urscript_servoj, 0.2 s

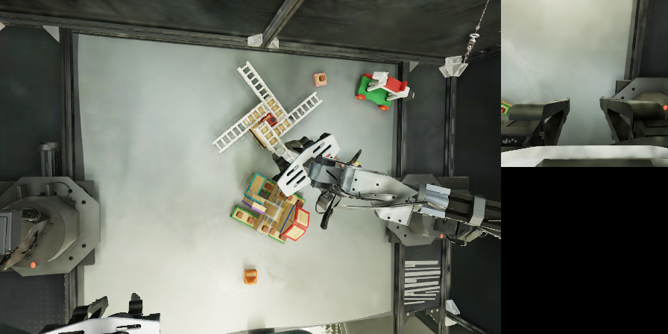R joints -15 16 9 -12 53 -138, 157 -31 86, 21 18 -96, 65 -76 0, 31. L joints -32 -30 35 -1 84 60, -100 296 195, -6 -1 -100, -2 100 -1, 36. Camera 144 198 711, -3 -24 -97, 1 -97 24
servoj([-0.2625, 0.2850, 0.1595, -0.2164, 0.9180, -2.4022]) # right
rq_move(111) # right
servoj([-0.5607, -0.5250, 0.6157, -0.0151, 1.4687, 1.0452]) # left
rq_move(86) # left

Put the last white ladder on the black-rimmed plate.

servoj([-0.2622, 0.3155, 0.1849, -0.2244, 0.8804, -2.3809]) # right
rq_move(255) # right
rq_move(88) # left
